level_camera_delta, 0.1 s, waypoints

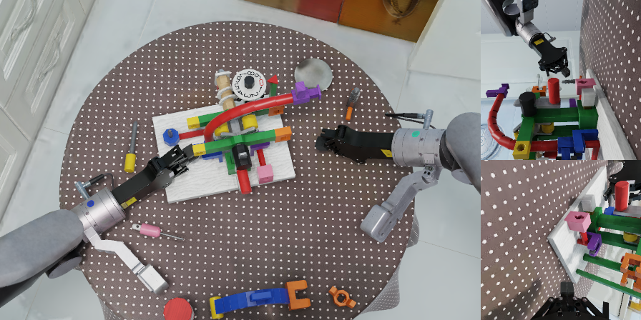R 134 1020 372, -77 58 25, -56 -81 18, 0. L -82 1010 350, 82 -2 57, 1 100 2, 12. Camera 1075, 0 95 32, 100 0 0

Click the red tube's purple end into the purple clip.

R480350430523491452529 L500500500500499500488
